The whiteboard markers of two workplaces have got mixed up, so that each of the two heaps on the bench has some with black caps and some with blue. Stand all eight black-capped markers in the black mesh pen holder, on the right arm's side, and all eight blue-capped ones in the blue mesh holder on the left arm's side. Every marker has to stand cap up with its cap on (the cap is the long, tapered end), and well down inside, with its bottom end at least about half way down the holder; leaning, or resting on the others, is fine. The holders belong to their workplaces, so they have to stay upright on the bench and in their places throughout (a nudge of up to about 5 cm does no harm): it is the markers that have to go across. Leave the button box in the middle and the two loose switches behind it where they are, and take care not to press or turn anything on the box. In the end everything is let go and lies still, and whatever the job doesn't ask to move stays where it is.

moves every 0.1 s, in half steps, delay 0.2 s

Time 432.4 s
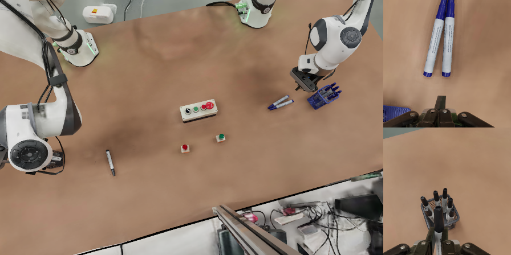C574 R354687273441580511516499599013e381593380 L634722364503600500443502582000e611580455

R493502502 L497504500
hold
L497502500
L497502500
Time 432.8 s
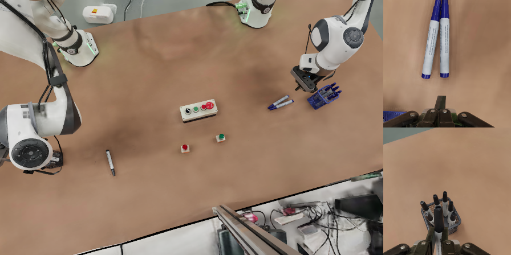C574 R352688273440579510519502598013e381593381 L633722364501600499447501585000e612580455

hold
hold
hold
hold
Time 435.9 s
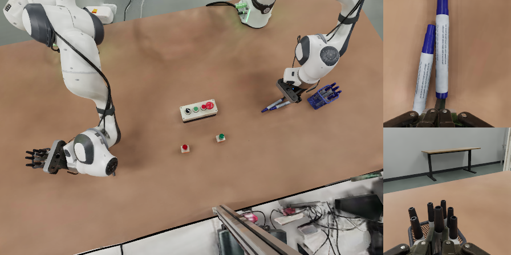C574 R342709275405527515516503599017e401628369 L622738358500600499447501585000e612588442

R500506500 L497500497
hold
hold
hold
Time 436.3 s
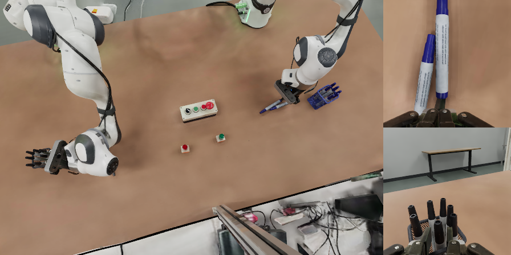C574 R342710275405527515516503599024e401629369 L620738357500600499447501585000e612589441

hold
hold
hold
R527488495504500496500 L501490501
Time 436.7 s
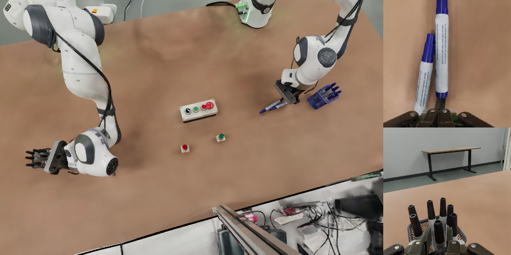C574 R342710275405527515516503599024e401629369 L620738357500600499447500585000e612588441

R553476490510500493500 L501482501
R556472492508500494500 L503482503
R539490496518498489500 L502482504
R527506495528496482500 L502480504
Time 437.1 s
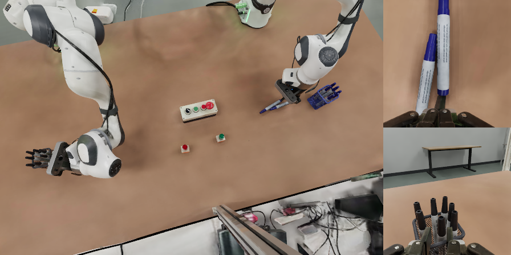C574 R349706274406530515516498599024e401629369 L621736357501600500447501585000e611588443

R529502492529496478500 L502474504
R531498493529494478500 L502472504
R531504496529492478500 L499476504503502500500
R531508496529490478500 L496476502504502498500
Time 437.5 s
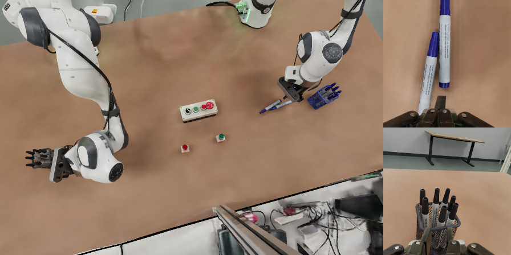C574 R356706272410538519511478597024e398628366 L622731357501600500447501585000e611585445

R531504493529490478500 L490478496504500496500
R531504493527490476500 L486482492504500493500
R531506493526490478500 L481490491505500491530
R528506493526488478500 L481490488505500491530
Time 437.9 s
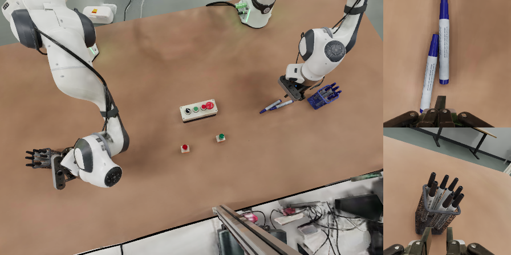C574 R362708271415549521498456590024e395626364 L621727357503600502447500585000e609584447

R530504495526486478500 L484494485505500491527
R531504493525486476500 L483494486504500493518
R530504495525486476500 L483496486504500493509
R530506495525486476500 L481494488505500491500
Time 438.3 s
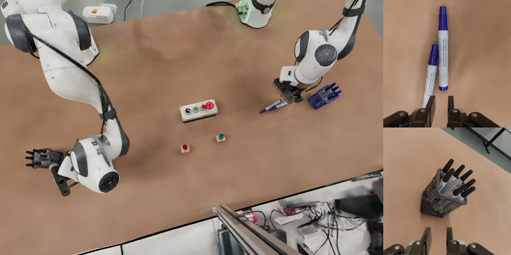C574 R369710270422558524480441578024e391627361 L617724354509599506447500585024e607584446

R531506493523484475500 L483496486505500491500
R532506492523484475500 L481496485505500491500
R531506493522482477500 L483498486505500491500
R528506493522482477500 L483496486505500491500
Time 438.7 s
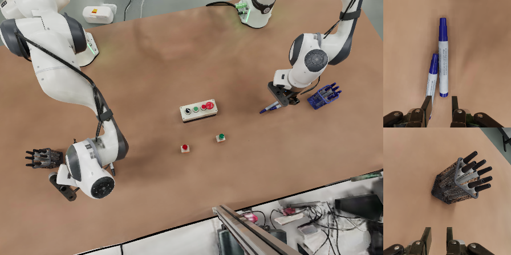C574 R375711268430567526460434563024e388628358 L613723352515599509448500585030e604586444

R531508493520482475500 L480498487504500493500
R529506492519482474500 L483498486505500494500
R529506492517480475500 L483498486507500493500
R530506495517480475500 L481498485505498491500
